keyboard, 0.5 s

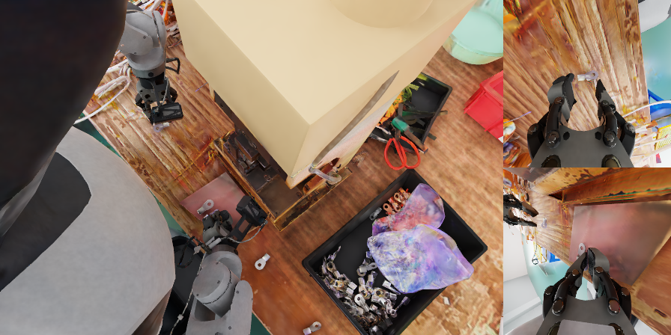R -84 918 196, -13 64 76, 58 66 -47, 2. L -238 912 453, 1 93 -36, -94 -11 -31, 36. Camera 954, 0 95 32, 100 0 0

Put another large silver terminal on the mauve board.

R> f4 s1 z13 L> a1 r1 k2 e53 l20 x1
